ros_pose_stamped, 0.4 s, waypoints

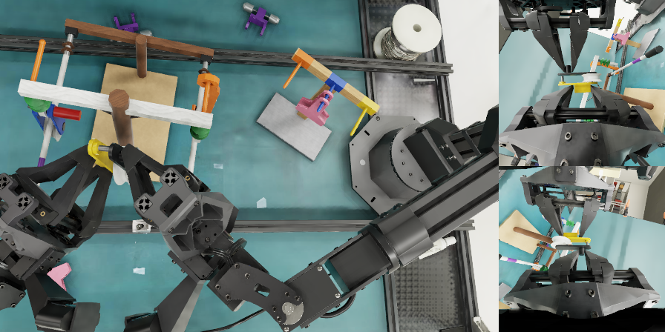R -68 10 305, 69 67 -28, 4 35 94, 12. L -59 52 261, 74 -66 12, -9 -27 -96, 39. Camera -171 -3 758, 22 -22 -95, -3 -97 22
right_pose: {position: {x: -0.0677, y: 0.0096, z: 0.3054}, orientation: {x: 0.228, y: 0.766, z: 0.525, w: 0.293}}
right_gripper: {position: 0.0115}
left_pose: {position: {x: -0.0586, y: 0.0516, z: 0.2608}, orientation: {x: -0.352, y: 0.564, z: -0.716, w: 0.211}}
left_gripper: {position: 0.0386}

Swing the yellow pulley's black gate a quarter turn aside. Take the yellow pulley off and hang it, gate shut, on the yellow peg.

right_pose: {position: {x: -0.0648, y: 0.0091, z: 0.3088}, orientation: {x: 0.231, y: 0.765, z: 0.528, w: 0.288}}
right_gripper: {position: 0.0000}
left_pose: {position: {x: -0.0634, y: 0.0559, z: 0.2602}, orientation: {x: -0.352, y: 0.564, z: -0.716, w: 0.211}}
left_gripper: {position: 0.0505}
